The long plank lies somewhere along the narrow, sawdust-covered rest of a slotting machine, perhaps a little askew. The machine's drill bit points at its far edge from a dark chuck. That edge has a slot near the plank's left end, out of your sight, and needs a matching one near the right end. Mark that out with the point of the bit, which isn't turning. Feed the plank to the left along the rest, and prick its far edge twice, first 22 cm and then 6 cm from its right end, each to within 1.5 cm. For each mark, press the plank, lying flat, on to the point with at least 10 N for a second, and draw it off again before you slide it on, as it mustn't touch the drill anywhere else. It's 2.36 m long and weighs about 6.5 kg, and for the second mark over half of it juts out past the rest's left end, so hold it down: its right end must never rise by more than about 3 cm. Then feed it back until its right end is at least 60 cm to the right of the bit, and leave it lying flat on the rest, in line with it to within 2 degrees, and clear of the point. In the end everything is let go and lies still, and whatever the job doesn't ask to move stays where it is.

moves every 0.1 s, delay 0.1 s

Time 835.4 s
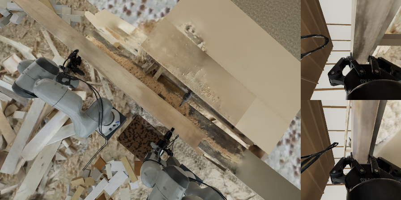C582 R547767231559502581499600498053e518646174 L350768395533504594501600496053e365656299

R492495508 L492486504504499499490
R492495508 L492486504505499499490
R492495508 L492486504505499499490
R492495509 L492486505505499499490
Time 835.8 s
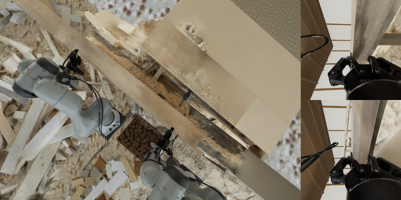C582 R547767231559502581499600498053e518646174 L349768395533504594501600496053e365656299

R492495509 L492486505504499499490
R492495509 L492486505504499500490
R492495508 L492486504504500500490
R492495508 L492486504504500500490
